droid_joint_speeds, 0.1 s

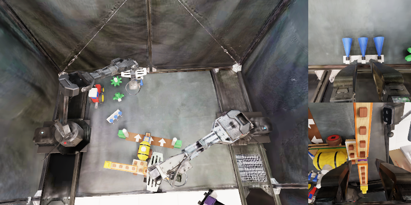R joints 28 32 -30 -11 77 -136, -221 37 152, 7 25 -97, -97 25 0, 47. L joints 41 30 -7 11 59 123, 361 100 47, 20 0 -98, -2 100 -1, 23. Camera -276 10 1033, 42 -2 -91, -5 -100 0

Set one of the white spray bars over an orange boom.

[0.00, 0.00, 0.00, 0.00, 0.00, 0.00, 0.27, 0.00, 0.00, 0.00, 0.00, 0.00, 0.00, 0.65]
